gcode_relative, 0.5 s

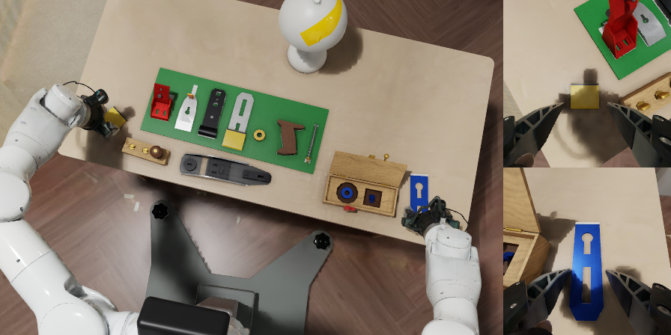R 427 -514 10, 50 7 -86, 14 -99 0, 65. L 497 407 45, 22 -15 -96, -57 -82 0, 69. Camera 163 -93 1413, 20 5 -98, 20 -98 -1

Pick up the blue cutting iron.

T1 G91 G1 X1.4 Y0.7 Z1.3 A0.1 B-0.2 C0.1 S37.8
T2 G91 G1 X0.0 Y0.0 Z0.0 A0.0 B0.0 C0.0 S69.9
